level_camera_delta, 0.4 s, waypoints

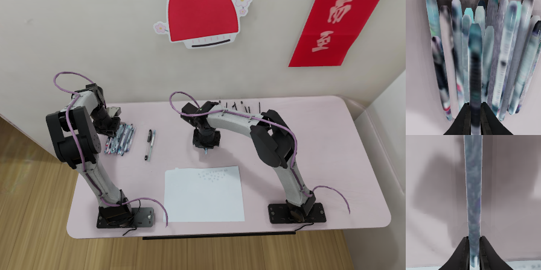R 5 888 431, 0 100 -2, 100 0 -9, 8. L -389 877 487, 2 100 -4, 100 -2 -8, 8. Camera 934, -1 88 48, 100 1 0

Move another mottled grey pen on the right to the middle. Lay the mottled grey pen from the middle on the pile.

R493523500499502496496 L486515507503503501495
